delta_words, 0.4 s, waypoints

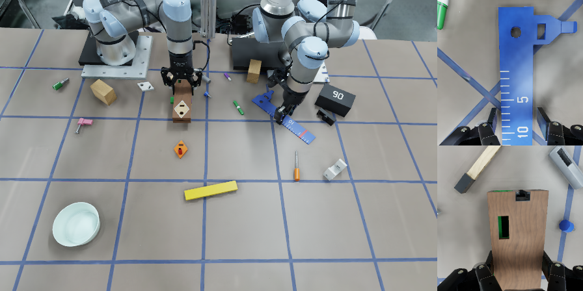R -93 753 664, 1 98 -18, 100 0 1, 63. L 279 790 591, 0 100 0, 72 0 70, 58. Camera 803, 4 86 51, 100 -5 0

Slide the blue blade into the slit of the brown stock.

R right 0 close 40 L down 5 open 1
